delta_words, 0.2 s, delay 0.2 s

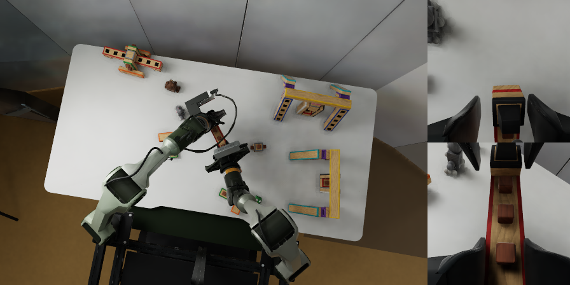R 32 1214 127, -20 60 77, 87 -26 42, 31. L -19 1192 209, 18 95 25, 86 -27 42, 48. Camera 1295, 0 99 11, 100 0 0

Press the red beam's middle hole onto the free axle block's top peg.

R right 34 down 4 near 49 tipnear 9 cw 4 tipleft 2 close 31 L left 11 up 20 away 16 tipaway 8 cw 7 tipleft 2 open 1
